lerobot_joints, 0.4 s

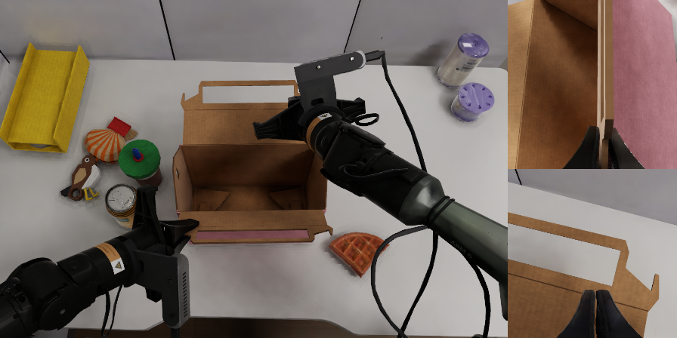R joints 41 93 -69 -44 31 57, 391 -65 257, 73 21 -65, 29 -96 1, 0. L joints -46 56 -27 -14 12 70, 196 95 227, 53 -60 -60, -76 -2 -65, 2. Camera 10 5 863, 40 -1 -91, 0 -100 1
{"right_j1.pos": 40.7, "right_j2.pos": 93.0, "right_j3.pos": -68.9, "right_j4.pos": -44.2, "right_j5.pos": 30.9, "right_j6.pos": 56.9, "right_grip.pos": 0, "left_j1.pos": -46.3, "left_j2.pos": 55.8, "left_j3.pos": -26.5, "left_j4.pos": -14.2, "left_j5.pos": 12.2, "left_j6.pos": 70.1, "left_grip.pos": 2}

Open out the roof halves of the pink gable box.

{"right_j1.pos": 41.7, "right_j2.pos": 88.0, "right_j3.pos": -65.8, "right_j4.pos": -32.0, "right_j5.pos": 35.2, "right_j6.pos": 48.8, "right_grip.pos": 0, "left_j1.pos": -46.3, "left_j2.pos": 55.8, "left_j3.pos": -26.5, "left_j4.pos": -14.2, "left_j5.pos": 12.2, "left_j6.pos": 70.2, "left_grip.pos": 30}
